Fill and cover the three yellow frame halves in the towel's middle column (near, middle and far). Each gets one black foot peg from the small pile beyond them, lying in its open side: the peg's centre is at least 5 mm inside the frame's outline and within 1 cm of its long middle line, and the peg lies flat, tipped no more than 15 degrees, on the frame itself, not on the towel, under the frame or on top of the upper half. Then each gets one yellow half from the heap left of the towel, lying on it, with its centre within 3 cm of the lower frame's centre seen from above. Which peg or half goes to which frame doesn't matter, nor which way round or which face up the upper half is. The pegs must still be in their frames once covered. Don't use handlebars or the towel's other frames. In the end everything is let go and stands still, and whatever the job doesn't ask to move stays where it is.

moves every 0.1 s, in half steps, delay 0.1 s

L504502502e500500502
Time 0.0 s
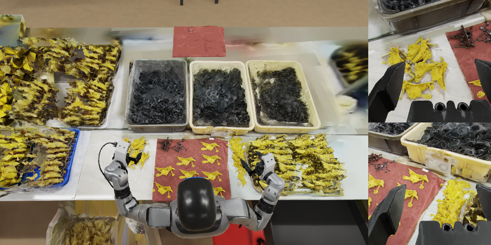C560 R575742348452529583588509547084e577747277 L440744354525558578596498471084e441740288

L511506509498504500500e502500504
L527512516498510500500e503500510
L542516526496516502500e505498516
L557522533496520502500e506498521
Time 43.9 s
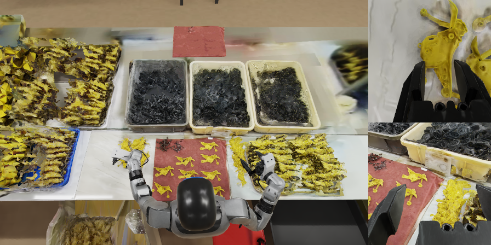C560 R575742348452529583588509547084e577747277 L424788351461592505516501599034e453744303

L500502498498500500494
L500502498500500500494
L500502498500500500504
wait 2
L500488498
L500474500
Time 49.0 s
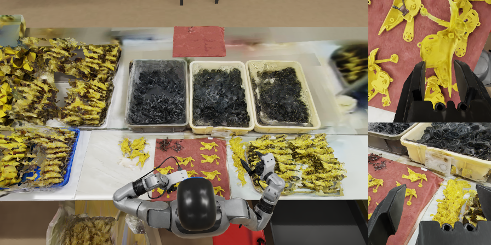C560 R575742348452529583588509547084e577747277 L490778320537592512534499406034e438729296

L516500497500510500500e505492516
L512498499502508500500e503488516
L516498495500508498500
L514500495498506498500
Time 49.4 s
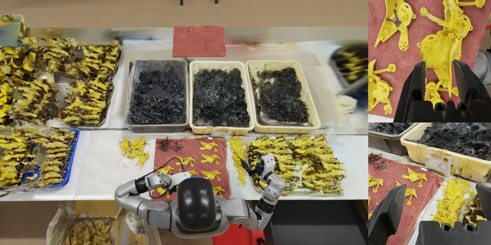C560 R575742348452529583588509547084e577747277 L493778319537592509526500403034e440729299

L510498501
L506498505
L503498506
L503496508
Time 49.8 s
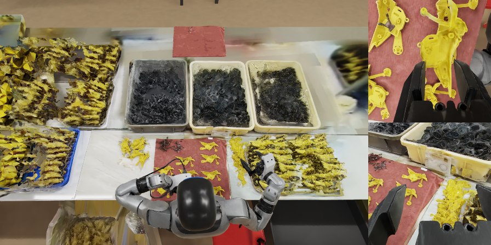C560 R575742348452529583588509547084e577747277 L495778317538592507523498403034e440729300

L501496508
L501496508
L501496508
L501496508
L502498504
hold
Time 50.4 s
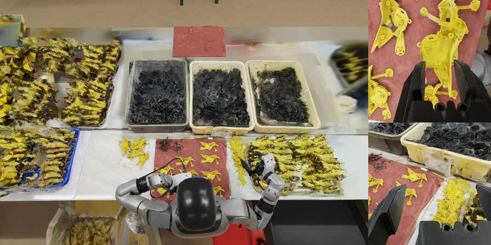C560 R575742348452529583588509547084e577747277 L495778318538592508523499403034e441729301

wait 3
L517504491
L529508487
L532510479
L513508487
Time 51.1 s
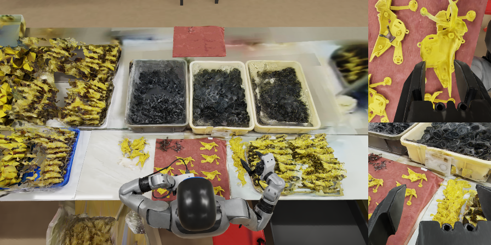C560 R575742348452529583588509547084e577747277 L499778317539592508523499403034e443732302

L507512491e503492510
L505516492e499486510
L509520485
L510520483
